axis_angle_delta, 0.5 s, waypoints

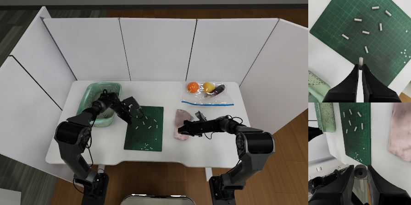R 256 -119 120, 9 80 -60, -8 -59 -80, 21. L 331 171 121, 8 -25 -97, -83 -55 7, 5. Camera -131 -2 993, 54 3 -84, 3 -100 -2

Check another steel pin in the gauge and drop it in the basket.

right position: 0.0 0.0 0.0; gripper: 0.0
left position: 4.0 11.7 0.5; rotation: 0.50 0.19 0.85 23.0; gripper: 0.0
